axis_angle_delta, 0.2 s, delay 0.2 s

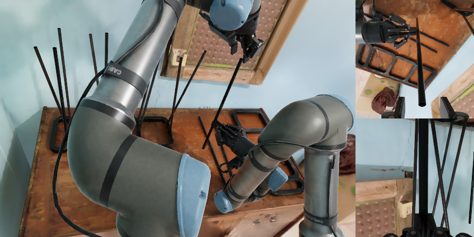R 524 -232 234, 87 50 0, -50 87 0, 11. L 521 -209 549, 20 -37 -91, 88 47 0, 46. Camera -110 198 920, 67 -28 -69, -20 -96 20

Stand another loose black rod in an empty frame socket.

right rotation: 0.13 -0.94 -0.31 0.1; gripper: 0.0
left position: 1.2 -2.2 -5.1; rotation: 0.49 0.84 -0.23 0.2; gripper: 4.6
